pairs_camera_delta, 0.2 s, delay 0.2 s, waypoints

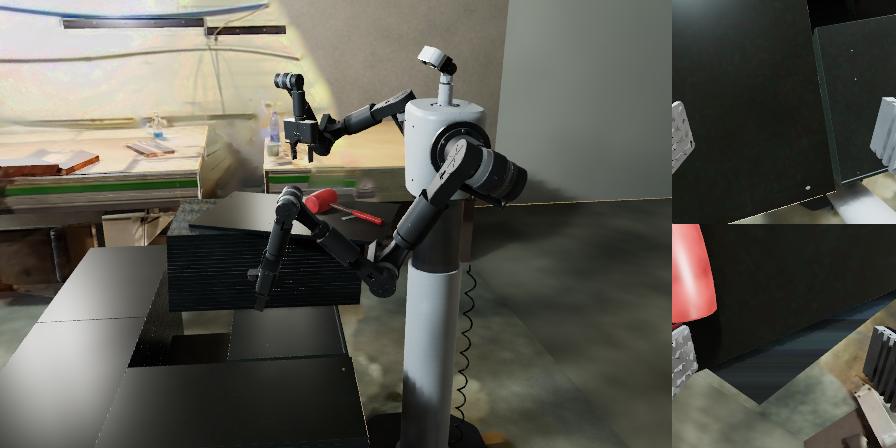R -128 -252 2241, 4 94 34, -75 -19 63, 80. L -199 200 1615, -27 82 50, 9 -49 86, 80. Camera 1031, 0 -94 -34

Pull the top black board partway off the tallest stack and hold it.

R: position x=+0 y=+0 z=+0 | L: position x=-29 y=-66 z=+172 rotation rx=+23.6 ry=+4.2 rz=+8.1
